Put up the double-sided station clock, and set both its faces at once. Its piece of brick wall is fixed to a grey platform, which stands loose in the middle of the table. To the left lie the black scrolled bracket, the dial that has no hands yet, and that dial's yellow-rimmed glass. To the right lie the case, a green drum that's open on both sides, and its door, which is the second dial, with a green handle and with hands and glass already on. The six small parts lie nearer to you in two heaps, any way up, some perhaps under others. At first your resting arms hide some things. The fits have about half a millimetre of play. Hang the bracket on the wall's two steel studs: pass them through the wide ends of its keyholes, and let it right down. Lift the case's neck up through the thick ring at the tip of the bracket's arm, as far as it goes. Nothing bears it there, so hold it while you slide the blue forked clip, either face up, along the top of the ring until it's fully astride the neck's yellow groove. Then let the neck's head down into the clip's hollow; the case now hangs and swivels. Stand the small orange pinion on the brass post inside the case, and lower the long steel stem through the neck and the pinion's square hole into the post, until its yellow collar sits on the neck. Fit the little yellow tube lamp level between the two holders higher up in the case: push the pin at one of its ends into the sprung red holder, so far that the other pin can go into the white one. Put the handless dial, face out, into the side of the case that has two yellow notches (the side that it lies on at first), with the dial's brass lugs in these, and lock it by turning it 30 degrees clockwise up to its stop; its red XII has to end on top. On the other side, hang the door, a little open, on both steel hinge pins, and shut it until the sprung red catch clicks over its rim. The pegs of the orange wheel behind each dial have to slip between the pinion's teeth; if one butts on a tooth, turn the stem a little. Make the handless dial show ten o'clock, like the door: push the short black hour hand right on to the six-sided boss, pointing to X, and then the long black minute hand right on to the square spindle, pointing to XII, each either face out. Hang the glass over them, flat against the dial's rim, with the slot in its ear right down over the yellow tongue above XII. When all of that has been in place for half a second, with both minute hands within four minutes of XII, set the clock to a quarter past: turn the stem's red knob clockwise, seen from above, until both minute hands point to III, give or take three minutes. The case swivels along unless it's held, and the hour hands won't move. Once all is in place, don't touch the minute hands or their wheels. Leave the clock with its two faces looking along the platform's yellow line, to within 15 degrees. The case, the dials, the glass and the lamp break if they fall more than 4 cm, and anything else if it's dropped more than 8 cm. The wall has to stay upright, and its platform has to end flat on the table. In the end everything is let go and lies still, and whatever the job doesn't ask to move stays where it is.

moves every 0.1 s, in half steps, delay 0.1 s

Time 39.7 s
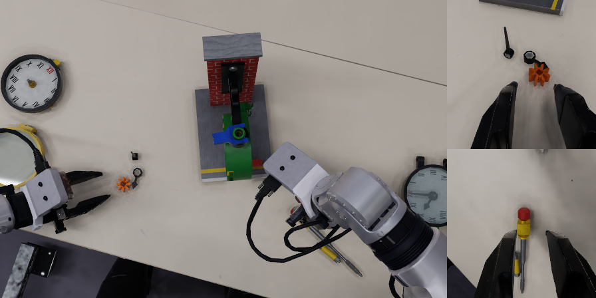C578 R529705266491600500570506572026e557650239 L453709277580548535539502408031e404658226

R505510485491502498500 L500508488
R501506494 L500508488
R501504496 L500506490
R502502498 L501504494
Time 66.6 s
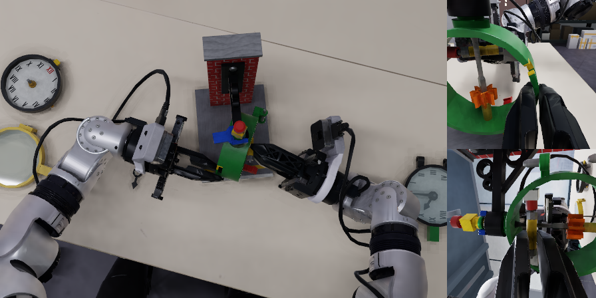C578 R507685287411478540476597501008e549672235 L499691277595500469469500405004e434678252

hold
hold
R498502500
R496500503501502496493
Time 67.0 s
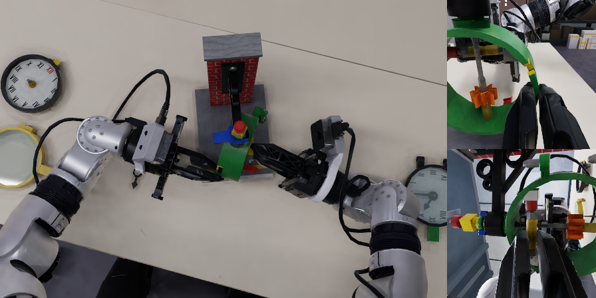C578 R507685287411478540476597501008e549671235 L499691277595500469469500405004e434678252

R499500504
R499498504
R503496505500504502493
R503496505500506502493e493514493
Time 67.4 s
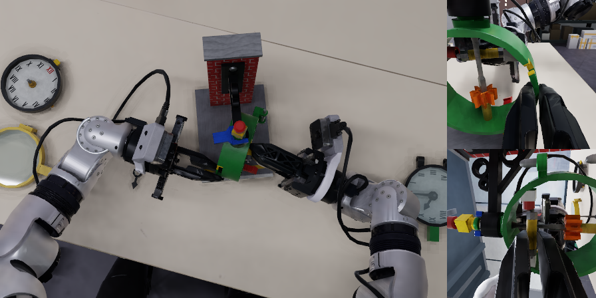C578 R506685287410480540479598501008e549672235 L499691277595500469469500405004e434678252

R503494505501508504493e493520485
R500494502502508502493
R503494504502510500493
R500492502502510502493
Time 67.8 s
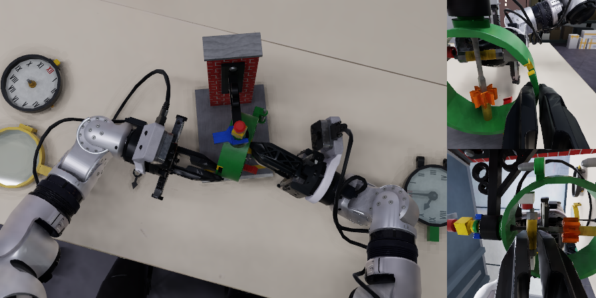C578 R506686287412482544480598501008e548675232 L499691277595500469469500405004e434678252

R501486504503510505493
R499486504503510505493
R499486504503510505493e484524483
R498486502505510505493e480526482
